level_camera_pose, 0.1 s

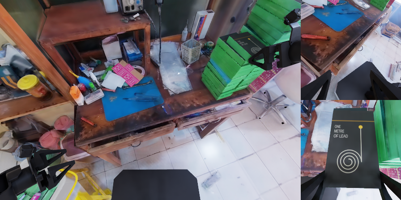R 375 310 360, -22 74 63, 94 0 34, 83. L -294 497 74, 64 50 59, 76 -30 -57, 68. Base. Camera 581, -1 85 53, 100 1 0
R594577340478574563594500534083 L426624268564550559576470443068 B500500500

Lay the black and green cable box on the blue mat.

R591576338479576562595500532078 L426624268564550559576470443070
